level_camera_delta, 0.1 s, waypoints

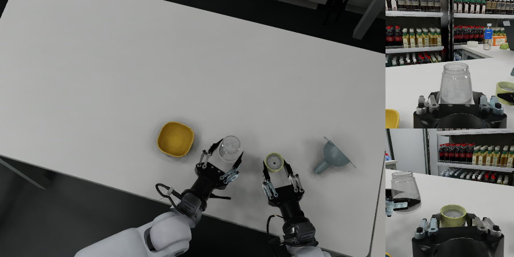R 211 1220 310, -21 27 94, 97 -1 22, 48. L 101 1208 346, 54 26 80, 83 -1 -55, 62. Camera 1272, 0 95 31, 100 0 0

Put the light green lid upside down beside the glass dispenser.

R500534499500500499456 L497533501500497500460
